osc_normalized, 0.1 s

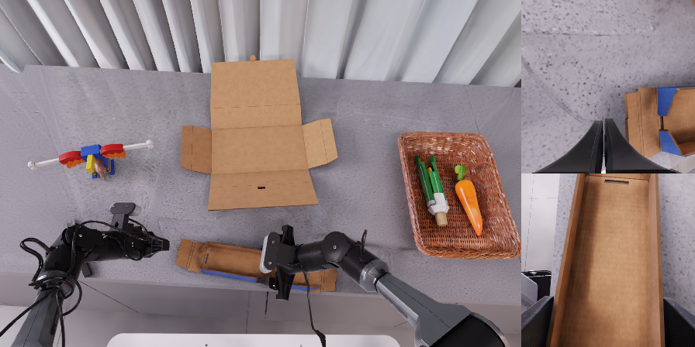R 221 -13 27, 6 67 -74, 100 -10 0, 70. L 260 215 51, 29 -51 -81, -18 -86 48, 0. Camera -3 -10 854, 49 0 -87, 1 -100 0

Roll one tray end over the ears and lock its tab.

[0.000, 0.000, 0.000, 0.000, 0.000, 0.000, -0.36, 0.002, 0.003, -0.004, 0.000, 0.000, 0.000, 1.00]
